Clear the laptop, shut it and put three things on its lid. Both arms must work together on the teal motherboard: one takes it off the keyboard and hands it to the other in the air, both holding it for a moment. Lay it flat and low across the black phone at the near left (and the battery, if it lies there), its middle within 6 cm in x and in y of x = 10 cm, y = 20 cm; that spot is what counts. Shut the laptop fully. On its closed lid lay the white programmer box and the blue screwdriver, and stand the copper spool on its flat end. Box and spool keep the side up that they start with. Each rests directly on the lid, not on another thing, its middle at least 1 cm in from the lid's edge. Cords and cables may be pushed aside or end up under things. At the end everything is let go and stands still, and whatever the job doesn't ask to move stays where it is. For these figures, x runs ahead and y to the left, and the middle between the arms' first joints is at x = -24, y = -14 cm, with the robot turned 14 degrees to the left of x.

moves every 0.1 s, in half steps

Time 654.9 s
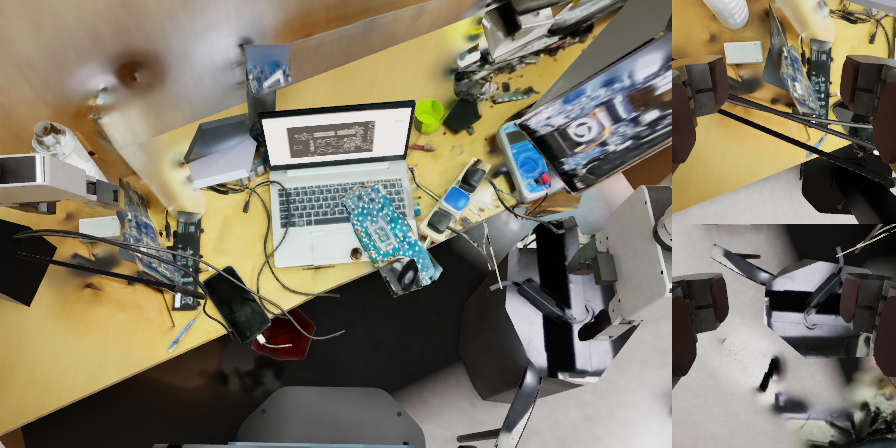C569 R606743309500600496504504600101e661688292 L394727348501596528600499502102e343685309

R494502501500500502500e500504500
R477506505498504509500e500516500
R451512510496506519500e498532500
R429516513496510527500e498552498
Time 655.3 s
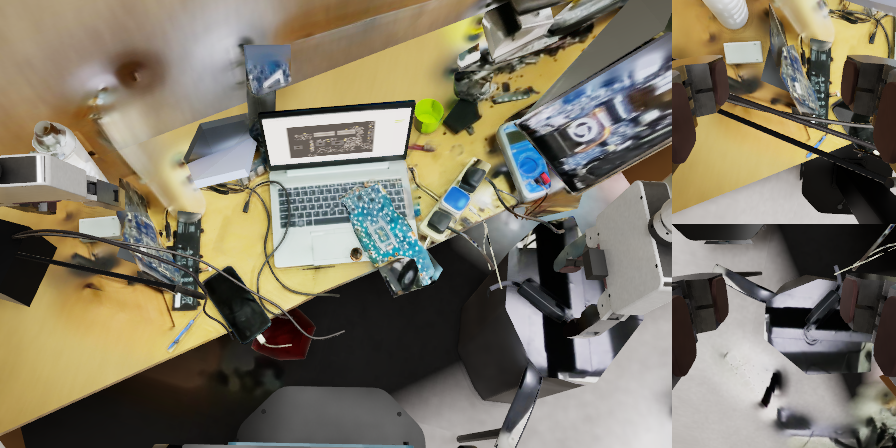C569 R599744311490599495507506600101e660693293 L394727348501596528600499502102e343685309

R414514518493514534500e495566497
R401510525490518541500e494576493
R400504531489522545500e495586485
R402498541486528550500e495596477
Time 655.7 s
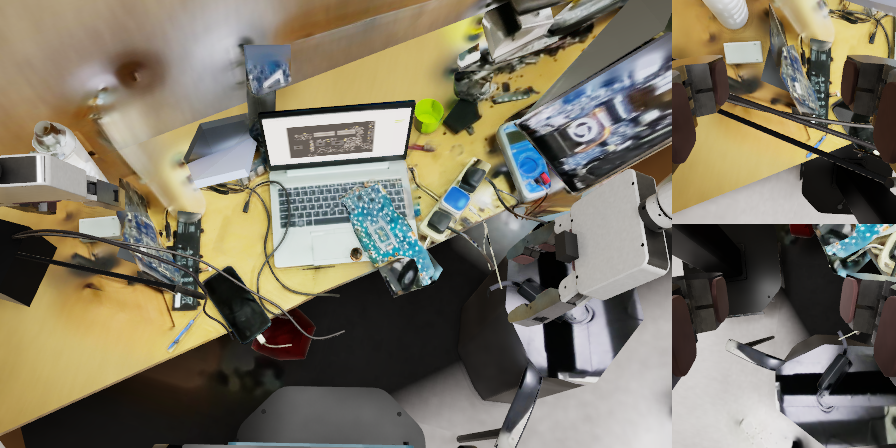C569 R577745317458590492517517597101e659709291 L394727348501596528600499502102e343685309

R415490552486532552500e495598466
R432484565484538552500e495602456
R457484576482542551500e495598448
R483486583484544548500e496594440
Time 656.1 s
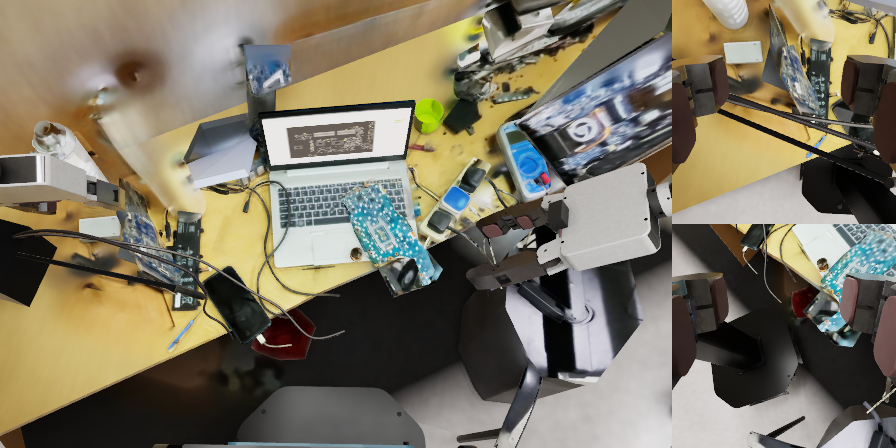C569 R564741332425566500533537587101e658729282 L394727348501596528600499502102e343685309

R512492589483548544500e496588431
R539500590482548541500e497578427
R561508585485546534500e499566427
R578514580486546530500e499558425
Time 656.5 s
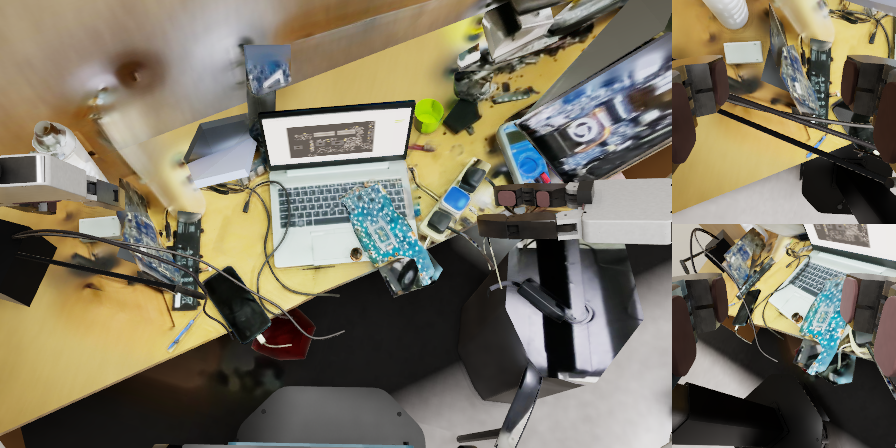C569 R572740352413543523546558567101e657745267 L394727348501596528600499502102e343685309

R587522564487542525500e499548427
R589524553488538521500e501538434
R579528537489530515500e501526447
R562518524494522509500e502516463
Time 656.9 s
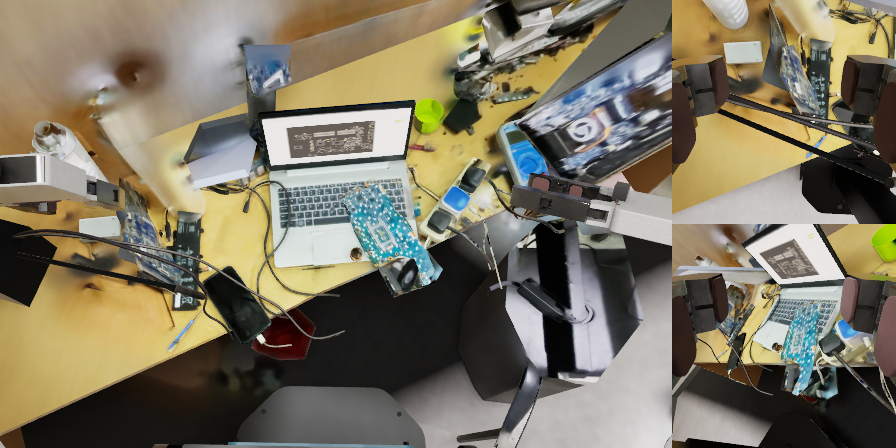C569 R589744362415533542552570549101e656752255 L394727348501596528600499502102e343685309

R539512512497514505500e501510475
R513506503e503502493
hold
hold
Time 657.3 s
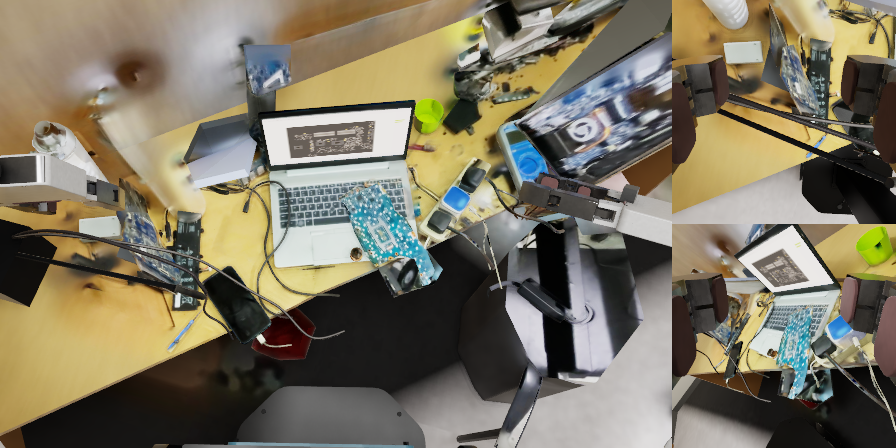C569 R593745363417532545553571546101e656754252 L394727348501596528600499502102e343685309

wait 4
R489506498499498504500e497504495
R462526494499498513500e484522471
R429552484497500525500e464546436
R406574473494504538500e445560403
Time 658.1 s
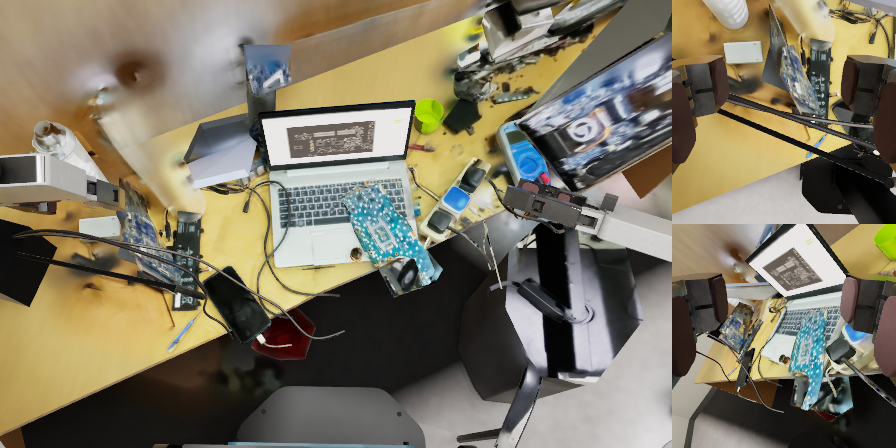C569 R583751362413521546542578545101e651760242 L394727348501596528600499502102e343685309

R403588467487510548500e433560375
R417598466480520551500e425548358
R437616460472530551500e419532339
R462632453466536544500e421512339
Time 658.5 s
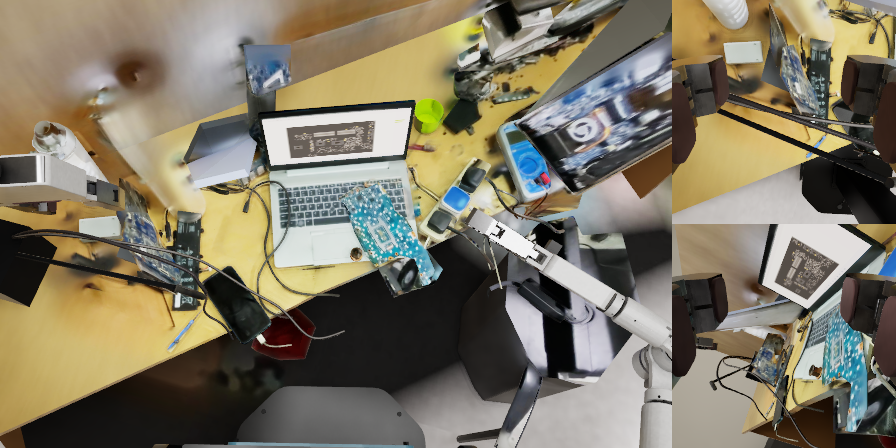C569 R568773356420497560517595527101e636768213 L394727348501596528600499502102e343685309

R479642447463538538500e423494348
R490640443461534531500e433482373
R496614450468526521500e450478406
R496572462480516512500e470482445
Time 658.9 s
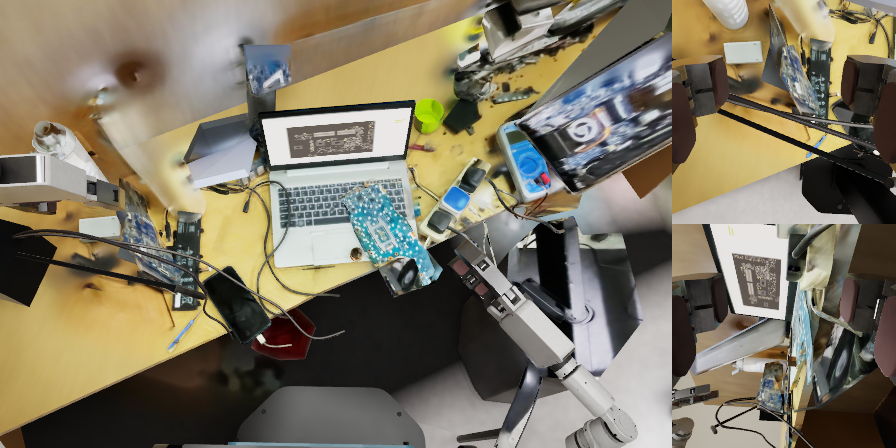C569 R566798346436500577501600501101e623766189 L394727348501596528600499502102e343685309

R496528482493506504500e489492478
R497506495
hold
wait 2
R489502494500502500485
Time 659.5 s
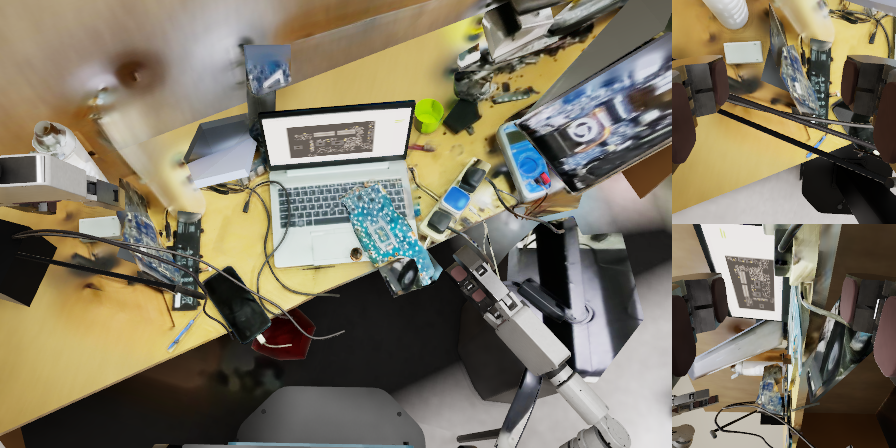C569 R566800345438500579500600500090e621765186 L394727348501596528600499502102e343685309

R478504490500506500485
R476506491500508502500
R480506492500506502500
R480506492500506500487
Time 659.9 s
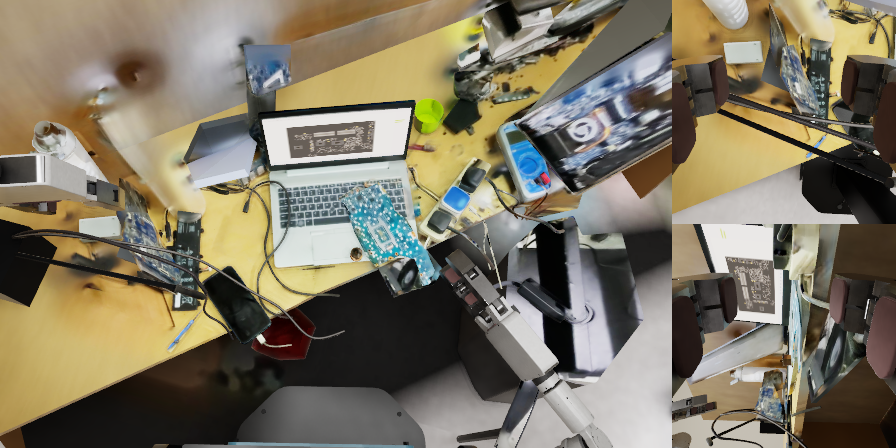C569 R562801343442500582500600500079e613765182 L394727348501596528600499502102e343685309

R475506489500508500485
R473506489500508500500
R480506492500506500500
R479504496498506502487
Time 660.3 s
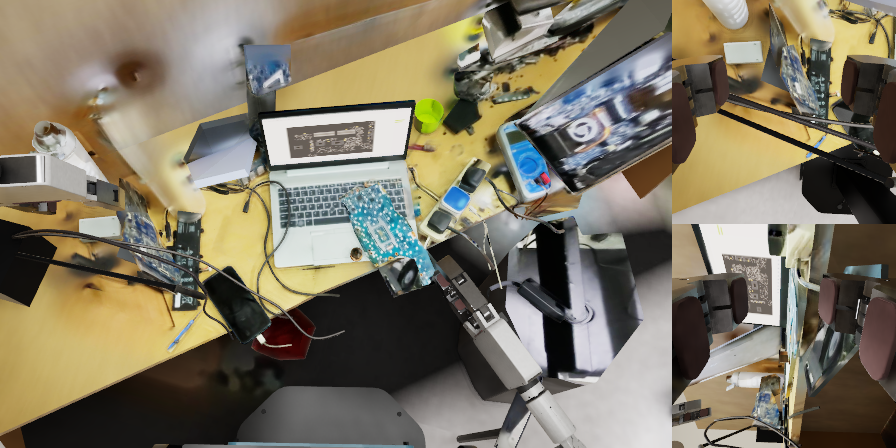C569 R557802342446500584500600500061e605764179 L394727348501596528600499502102e343685309

R474504501498506502489
R472504502500506500505
R480504502
R481502508500502500494
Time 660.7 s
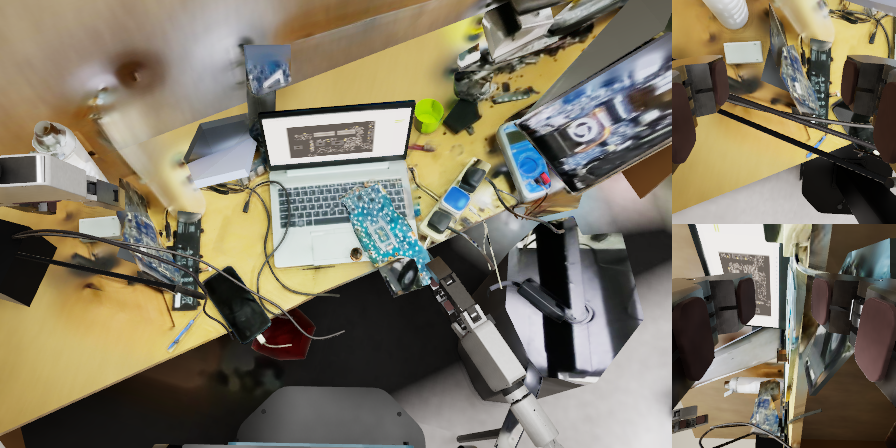C569 R552803342449500586500600500052e598763178 L394727348501596528600499502102e343685309

R481502514
R479502517
R482502514
R490502510500500502493
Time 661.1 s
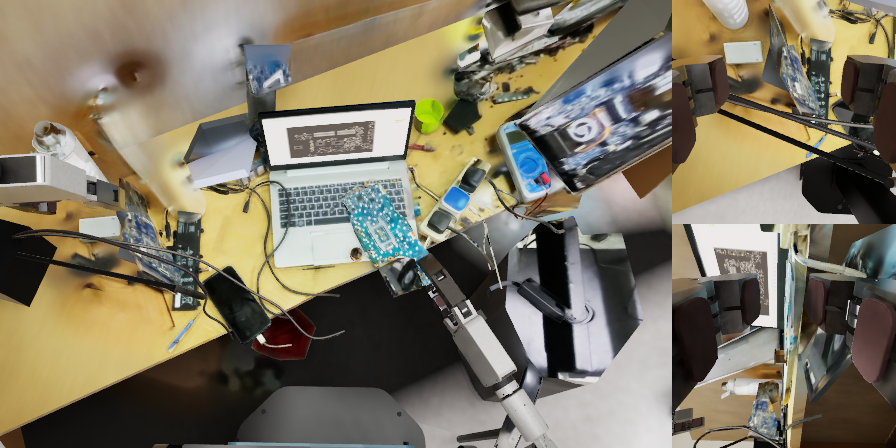C569 R548804345450500586500600500044e595764179 L394727348501596528600499502102e343685309

R494502509
R497502505500500500475
R498500502500500500470
R498500502500500500495
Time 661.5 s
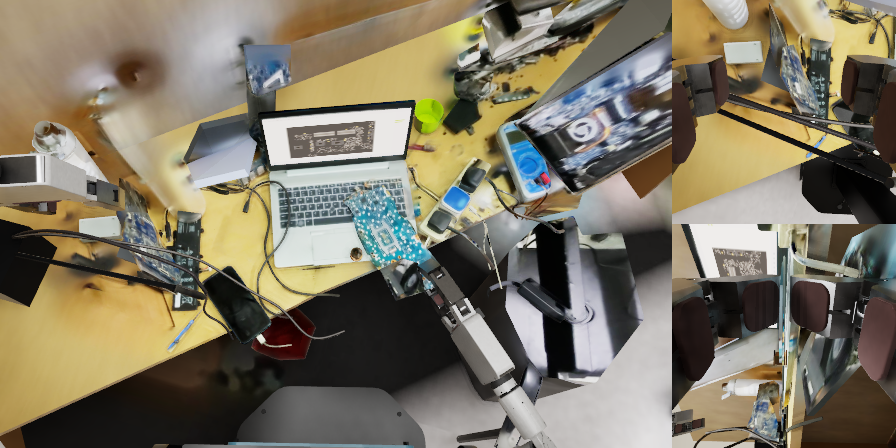C569 R547804346450500586499600500011e595765180 L394727348501596528600499502102e343685309

R498500502500500500508
hold
R498500502
R498488500504500501505
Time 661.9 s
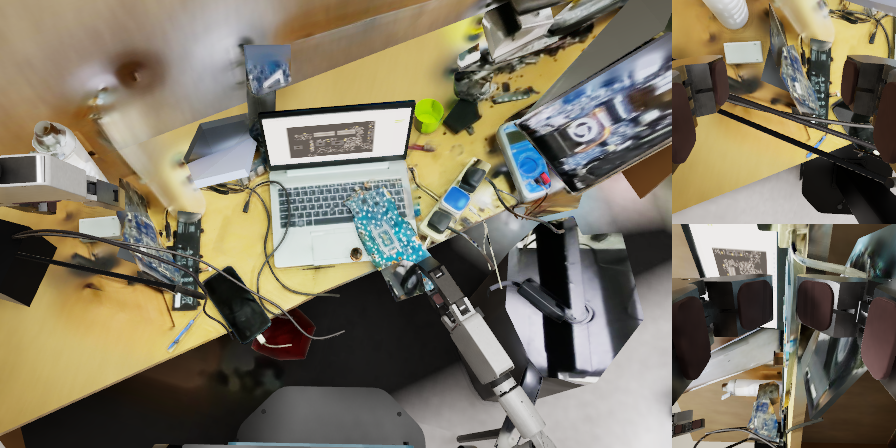C569 R547804346449499586499600500014e594765181 L394727348501596528600499502102e343685309

R500476500507500503500
R500474502507500505500
R500474502505500503507e486502503
R500474502505500503500
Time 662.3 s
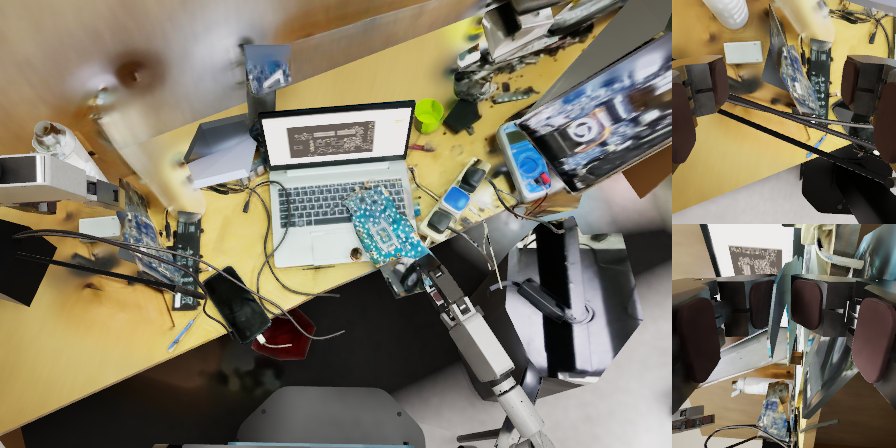C569 R546798346449494586497600505013e593765181 L394727348501596528600499502102e343685309

R500470502505500503500
R500472500505500503506
R500472500
R500476500504500501500
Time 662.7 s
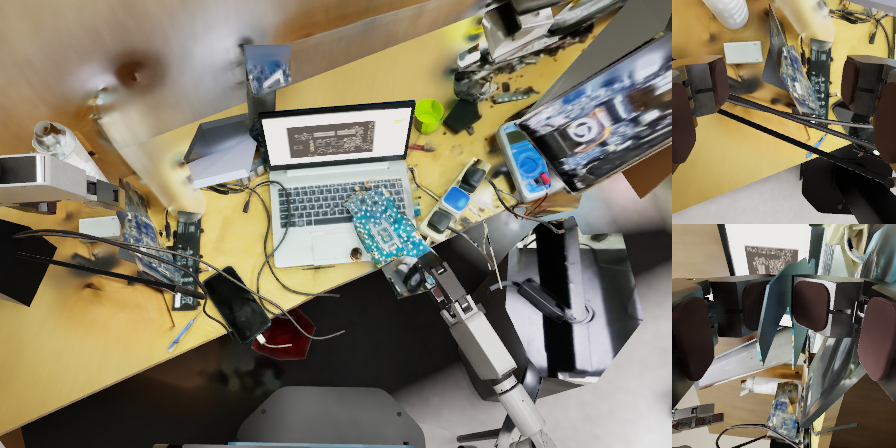C569 R546792346449490585495600508010e592765181 L394727348501596528600499502102e343685309

R500488500
hold
hold
hold
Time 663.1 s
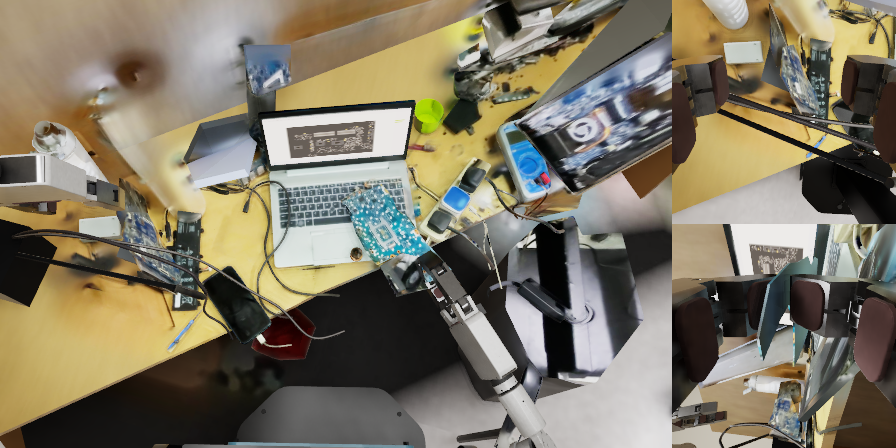C569 R546792346449490585495599509013e592765181 L394727348501596528600499502102e343685309

hold
R500500502500500500505
hold
hold
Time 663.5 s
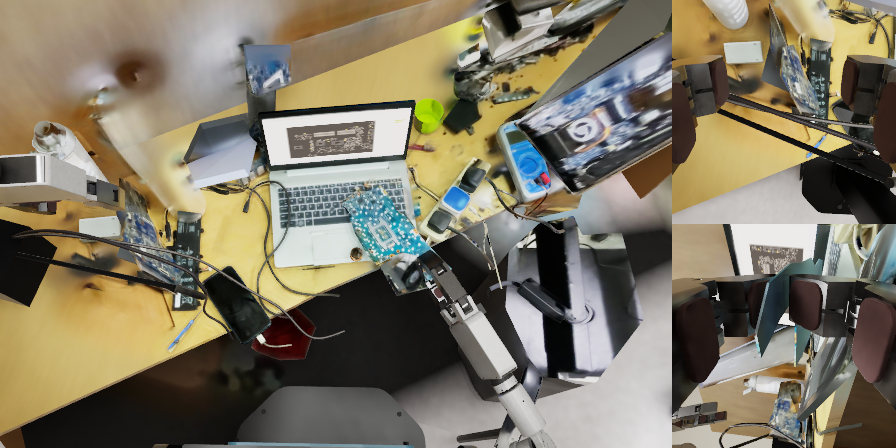C569 R546792346449490585495599509014e592765181 L394727348501596528600499502102e343685309

R500500500500500500506
hold
hold
hold
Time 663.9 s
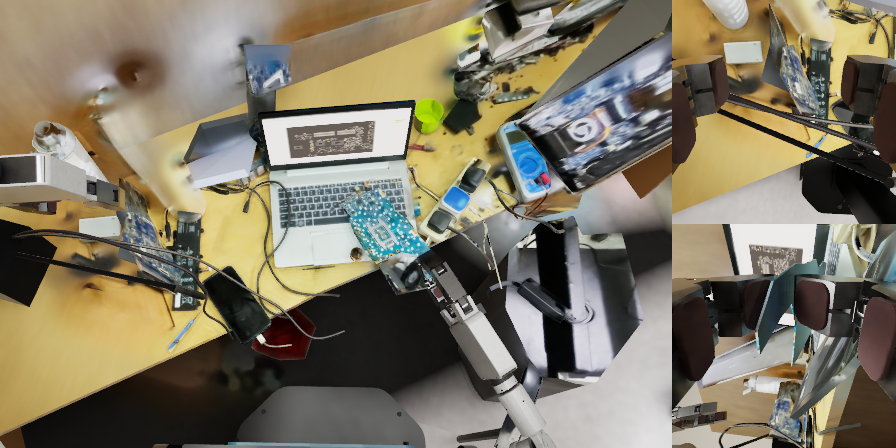C569 R546792346449490585495599509015e592765181 L394727348501596528600499502102e343685309

hold
hold
hold
hold
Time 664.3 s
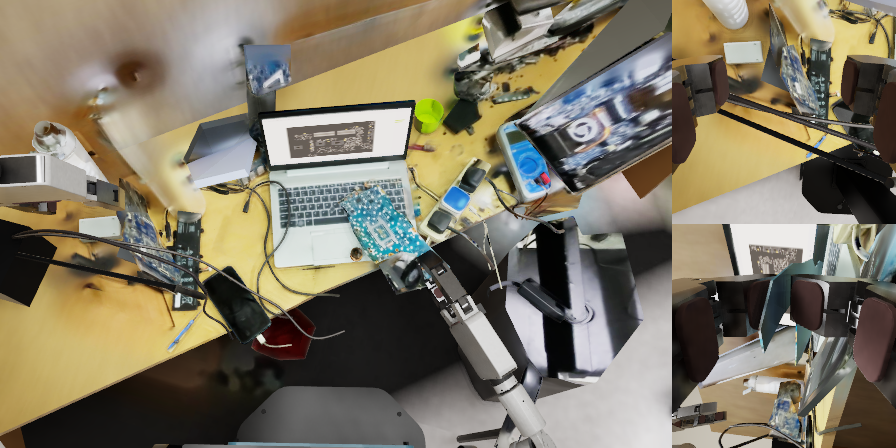C569 R546792346449490585495599509014e592765181 L394727348501596528600499502102e343685309

hold
R500500500500500500505
hold
hold
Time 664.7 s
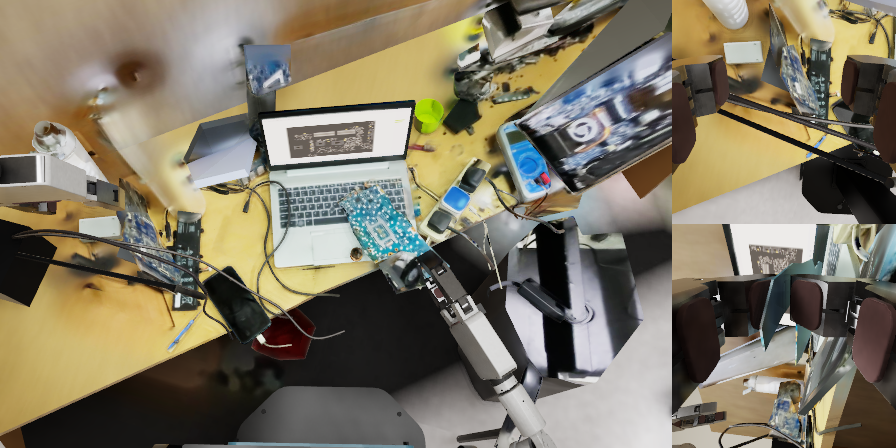C569 R546792346449490585495599509014e592765181 L394727348501596528600499502102e343685309

hold
hold
R500500500500500500506
hold
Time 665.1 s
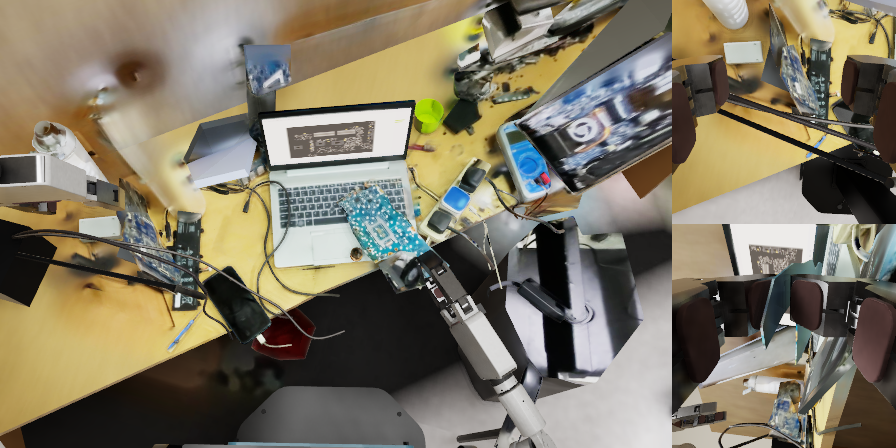C569 R546792346449490585495599509014e592765181 L394727348501596528600499502102e343685309

hold
hold
hold
hold
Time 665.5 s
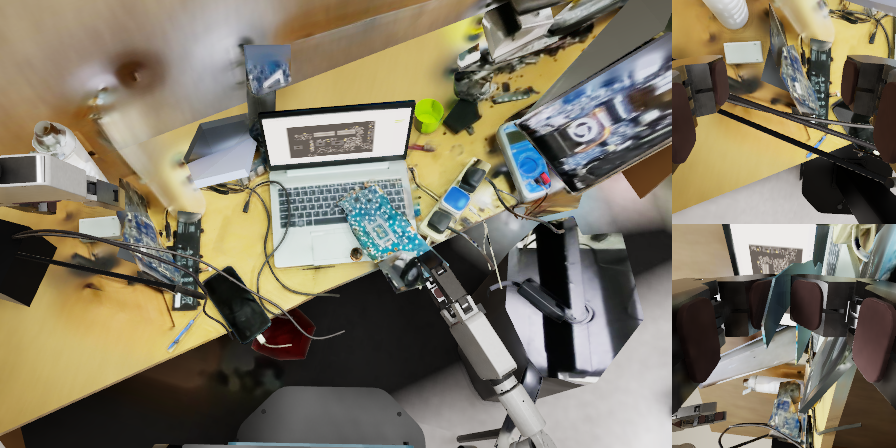C569 R546792346449490585495599509014e592765181 L394727348501596528600499502102e343685309

hold
R488492500501496504500e503502505
R456470503506488509500e515514523
R417442503513474514500e531526551
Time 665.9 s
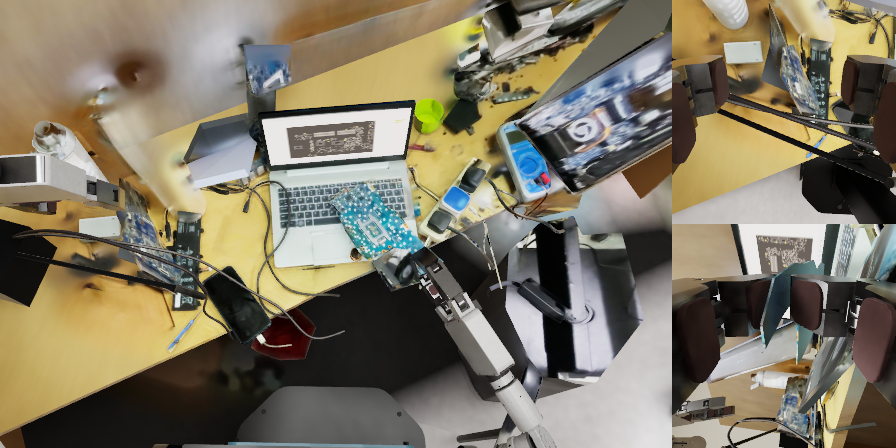C569 R540787346444484582490599512014e594767186 L394727348501596528600499502102e343685309

R384418493518460517500e547538580
R373412478518452517500e560538602
R368408456520442516500e571534624
R387424436517436513500e577524643
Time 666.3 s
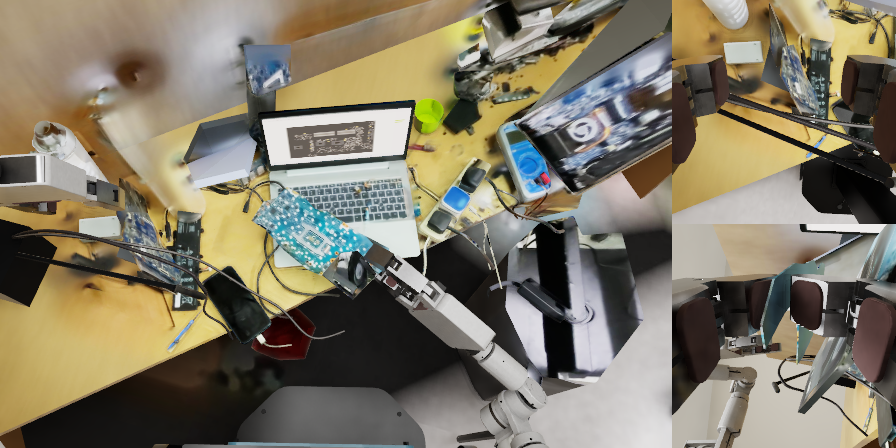C569 R513768338421466551471594517014e607774208 L394727348501596528600499502102e343685309

R412442422513432505500e583510654
R448464415512432498500e586492658
R484488422508438490500e583474652
R517506435503444483500e580458641
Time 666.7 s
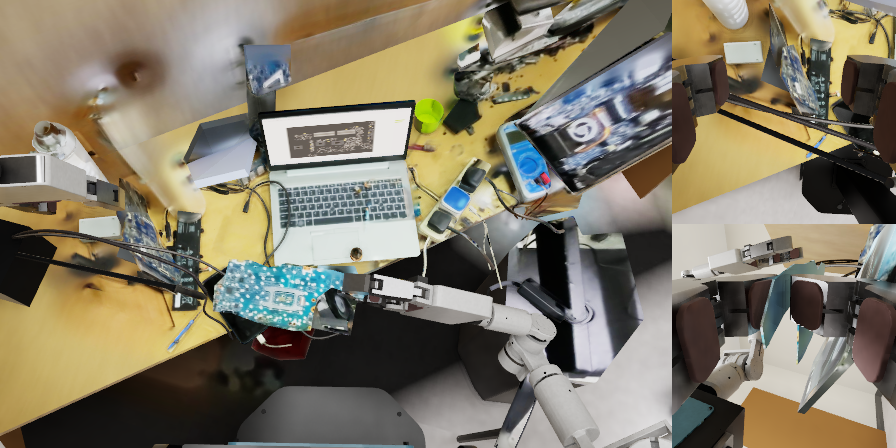C569 R504762320406466506467594507014e624772239 L394727348501596528600499502102e343685309

R544514448500452480500e575446625
R560516465499462478500e565442605
R563516477498470480500e552446583
R553512491497480484500e537456560
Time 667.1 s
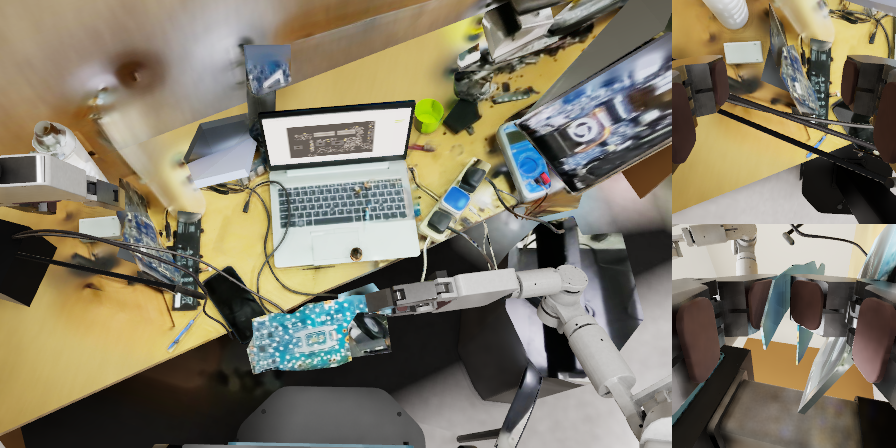C569 R516765312404480480480598498014e637761259 L394727348501596528600499502102e343685309

R534506497498488490500e522472536
R512502500e509490512
hold
hold
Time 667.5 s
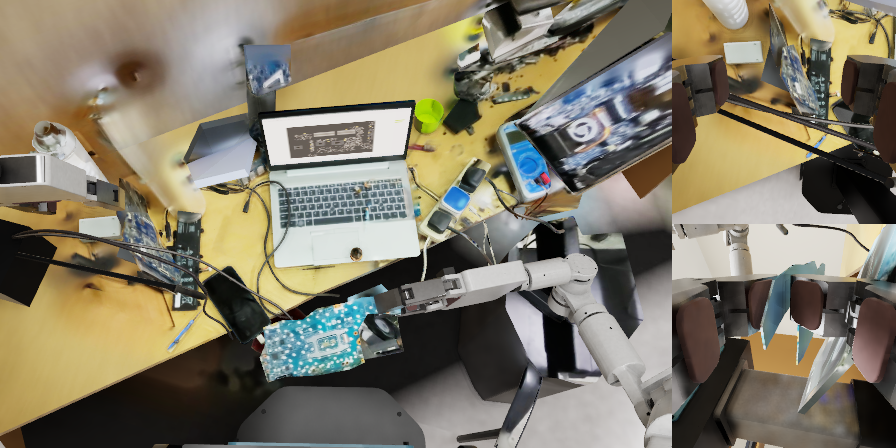C569 R519766312404483477483598496014e639758263 L394727348501596528600499502102e342685309

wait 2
L497506496498498498500e495504497
L491520488494494491500e478518484
L484540473487488484500e454536467
L477556460481482477500e438550450
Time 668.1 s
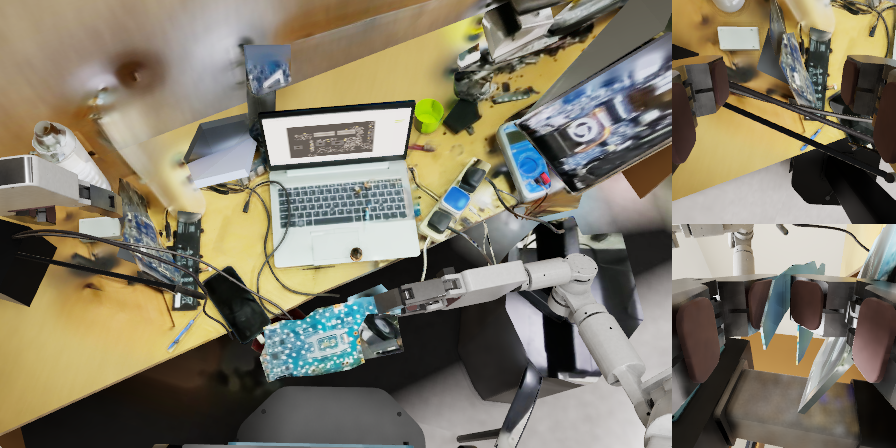C569 R519766312404483477483598496014e639758263 L392733344507597523599491508102e336690303

L471566447478476472500e424562428
L466570434473468467500e413568404
L464566426472462463500e412566381
L461558422472458463500e416562360
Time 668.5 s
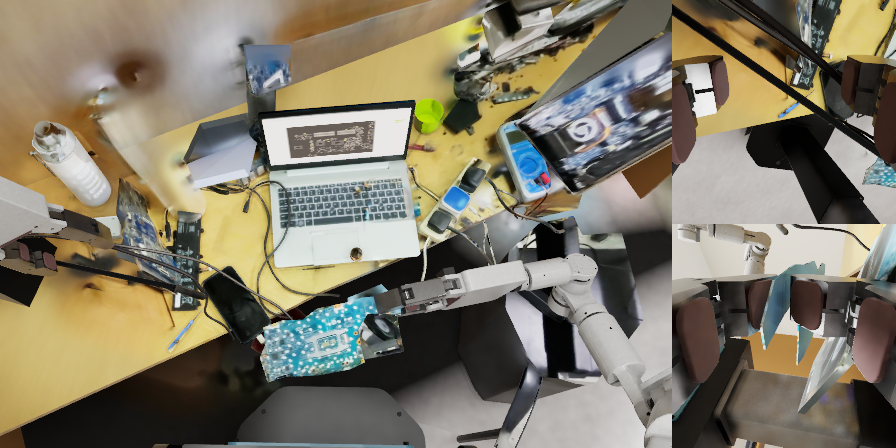C569 R519766312404483477483598496014e639758263 L386747330529595508589470535102e319703282

L457546419472454463500e422548343
L455530420474450465500e431532326
L450518427475448468500e449512323
L448504435478446472500e463494322
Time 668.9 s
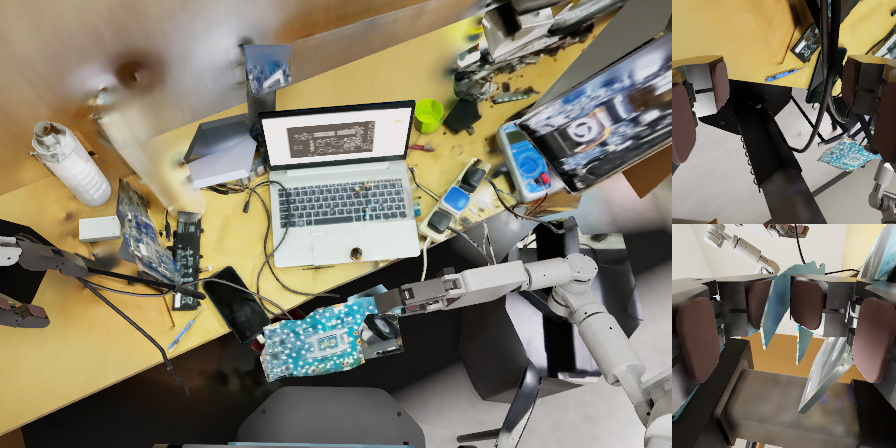C569 R519766312404483477483598496014e639758263 L377752314551586505559460570102e306708247

L445492442483446475500e479478322
L445484452485450479500e495464338
L445488450485454485500e505452356
L450478467490460490500e510452383
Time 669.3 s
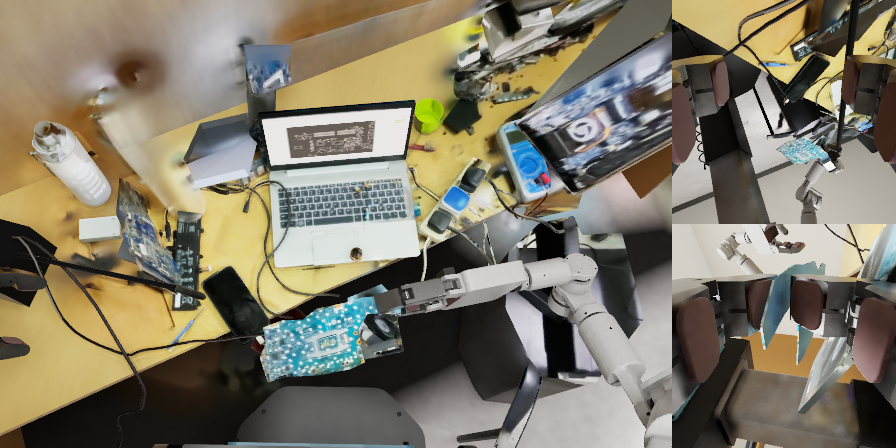C569 R519766312404483477483598496014e639758263 L367748304559579517525462589102e304702215

L456478476492468491500e515452407
L466482483495476495500e513462434
L480490490498486498500e509478463
L491496496e503492487
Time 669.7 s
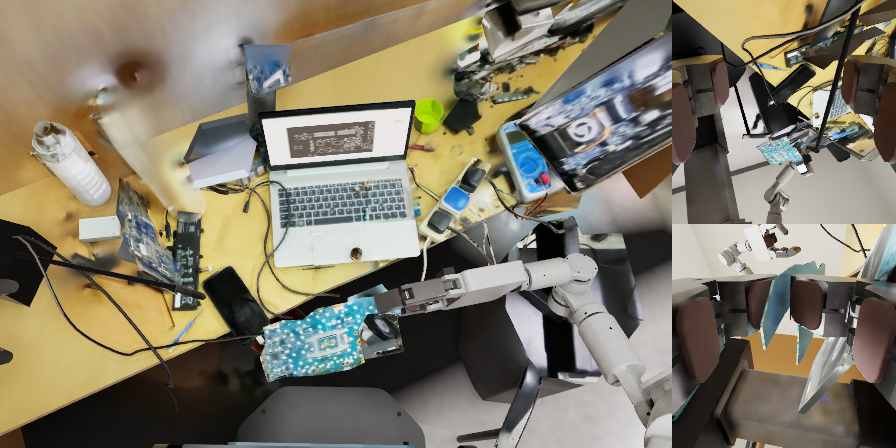C569 R519766312404483477483598496014e639758263 L361745302559577524510464593102e306695202

hold
hold
hold
hold
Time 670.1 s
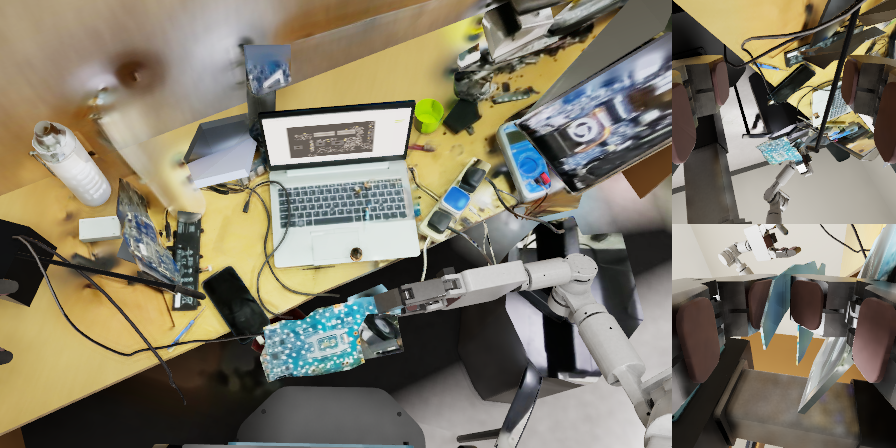C569 R519766312404483477483598496014e639758263 L361745301559577524510464593102e306695202

hold
hold
L522508497494502493500e498502509
L578524494483502477500e493504524
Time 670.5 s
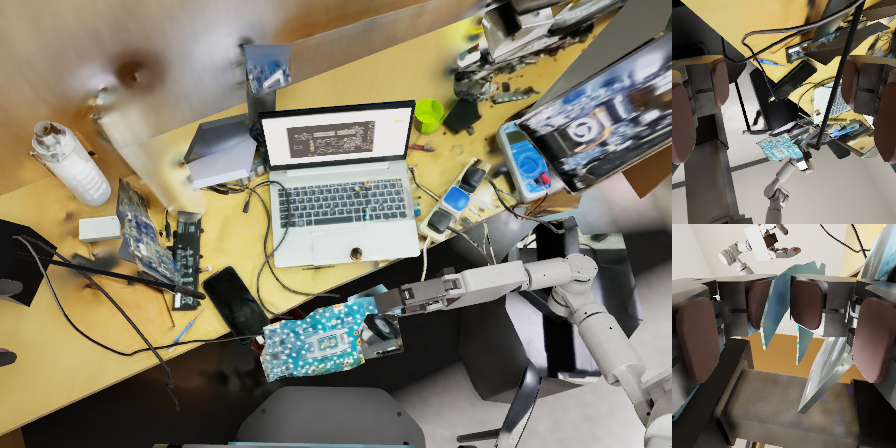C569 R519766312404483477483598496014e639758263 L365745301563575521508466594102e306696204

L648538483464502456500e488510541
L701542464444500436500e484518561
L725532451425494426500e487532566
L724520445406486422500e493548567
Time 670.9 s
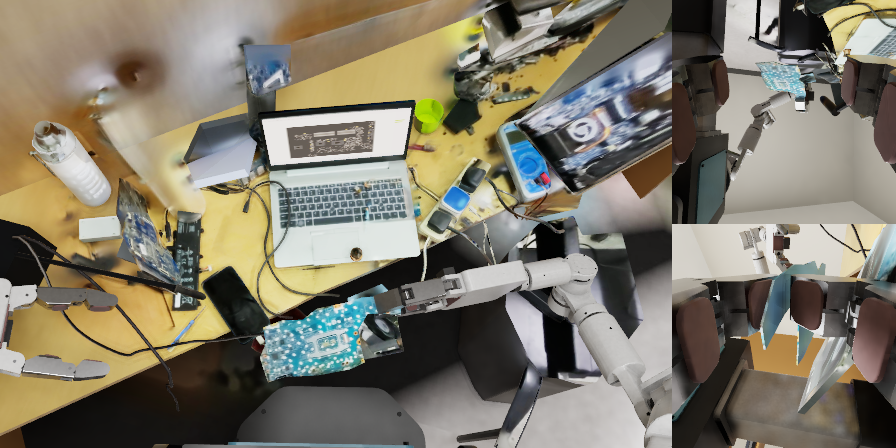C569 R519766312404483477483598496014e639758263 L408751295592539498498511599102e304701214

L707512455390476423500e502562557
L684520464377472430500e509574545
L651536479378472442500e519578531
L623560474382474451500e523580512
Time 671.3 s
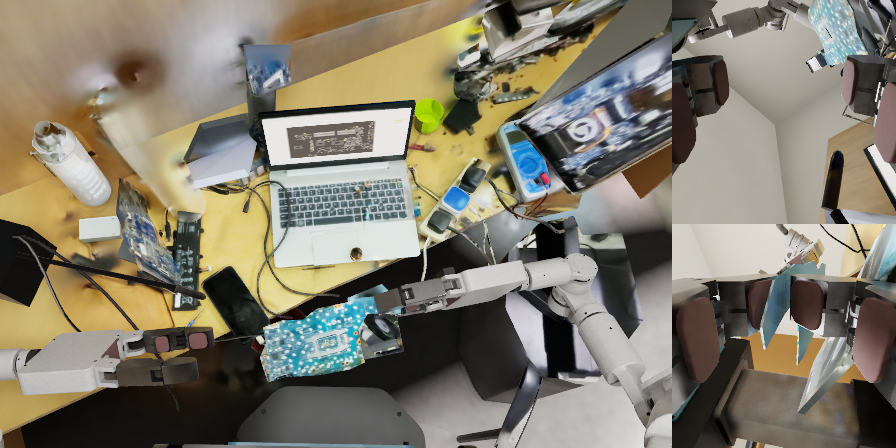C569 R519766312404483477483598496014e639758263 L445756289599490508505585553102e306715223

L597580467395480467500e524568499
L570578465416486479500e521550492
L541548471450492488500e513530493
L516520487481498496500e505512497
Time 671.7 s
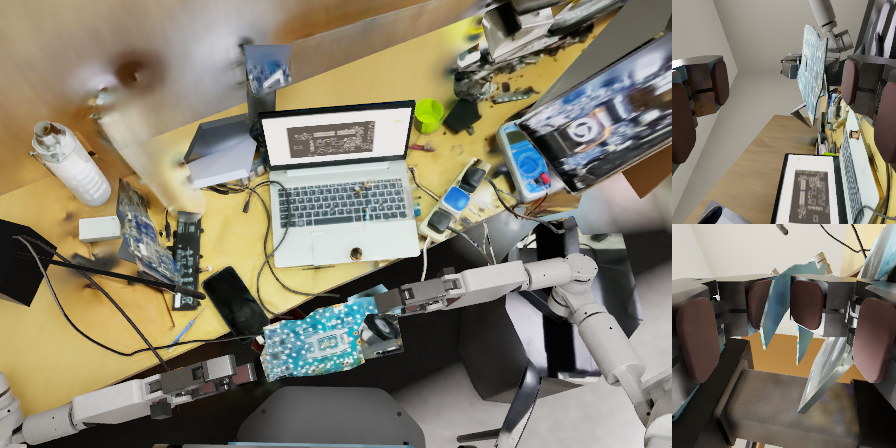C569 R519766312404483477483598496014e639758263 L458769284596484524515599505102e309725222

L503504495
hold
hold
hold
L511506502502498500495
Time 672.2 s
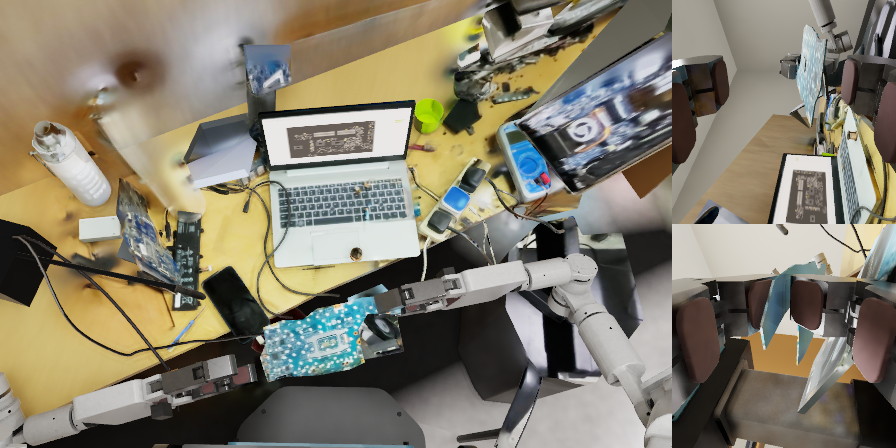C569 R519766312404483477483598496014e639758263 L458769284596484524515599504097e310725222

L519514504502498500495
L522516506
L513510503e515524485
L513510503504500499494e518526480
